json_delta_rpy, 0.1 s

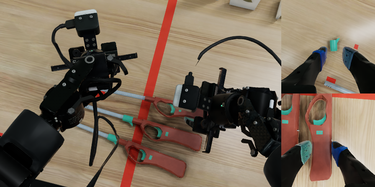R 301 -99 30, 7 51 -86, 100 2 9, 29. L 368 120 46, 47 20 -86, 40 -92 0, 25. Camera 58 -54 902, 28 7 -96, 24 -97 0

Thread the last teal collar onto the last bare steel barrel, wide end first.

{"right": {"position": {"x": 0.2, "y": -0.3, "z": 0.1}, "grip": 0.19}, "left": {"position": {"x": -0.1, "y": -1.1, "z": -0.5}, "rotation": {"roll": -0.1, "pitch": 0.2, "yaw": -0.1}}}
